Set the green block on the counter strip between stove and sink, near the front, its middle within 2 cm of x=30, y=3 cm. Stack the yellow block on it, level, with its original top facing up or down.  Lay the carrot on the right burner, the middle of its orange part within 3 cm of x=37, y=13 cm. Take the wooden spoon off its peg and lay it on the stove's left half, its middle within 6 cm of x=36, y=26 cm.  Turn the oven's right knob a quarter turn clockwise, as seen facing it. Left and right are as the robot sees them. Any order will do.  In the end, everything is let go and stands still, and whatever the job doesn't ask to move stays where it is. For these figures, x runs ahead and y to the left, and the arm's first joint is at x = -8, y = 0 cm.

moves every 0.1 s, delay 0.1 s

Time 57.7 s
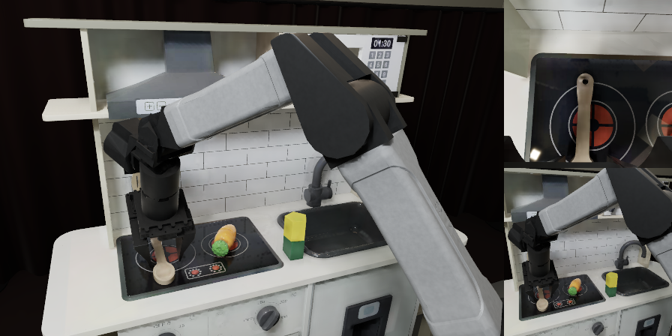C522 R467601384486590542592496538046

R530467474520494485500
R534470476522494484500
R536477482521496485500
R534481487520497487500
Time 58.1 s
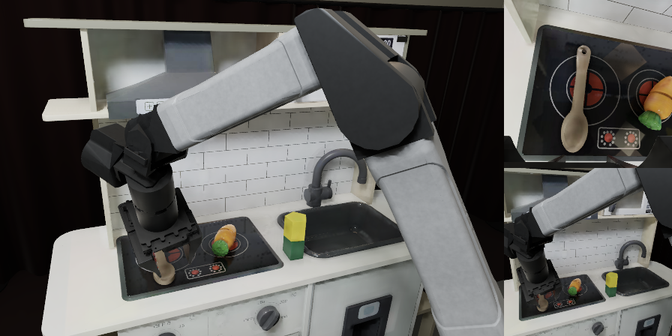C522 R474596372496584554587477543046

R534486488520496487500
R534487488522496487500
R532492488523495487510
R529495490524494487510
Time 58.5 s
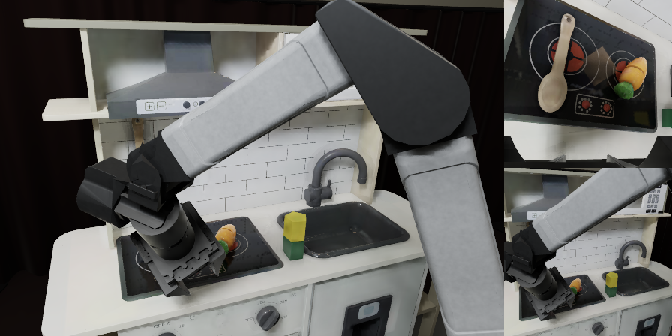C522 R487598365507575566578455543049

R526501494524494488505
R525506497524495489500
R520510501523495491500
R516515503522496492500
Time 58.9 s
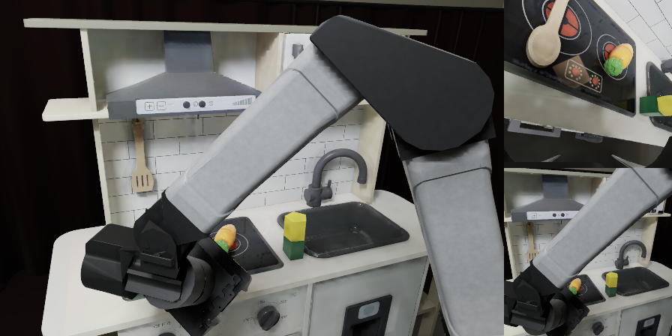C522 R497602360513560579564434540056

R515522505521496492500
R515525505521495491500
R514523508520495492500
R510519509519495494500
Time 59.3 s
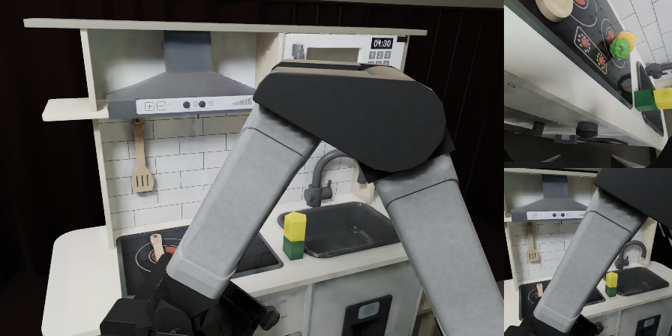C522 R505612359517545588550419531056

R505513510517496497500
R498505508514496500500
R496500511511496501500
R495497513509497501500
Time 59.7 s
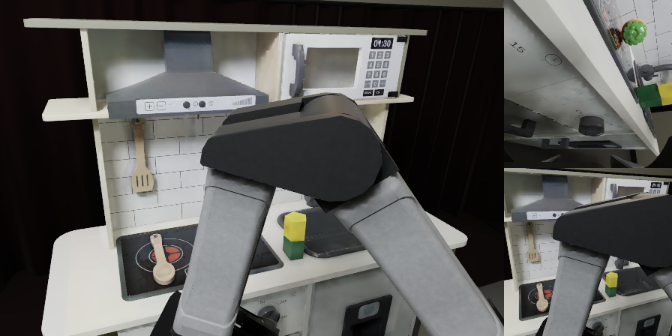C522 R510619361517533593543413523056

R497497514508497500500
R497498514507498500500
R498498513506499500500
R498497512506499500500
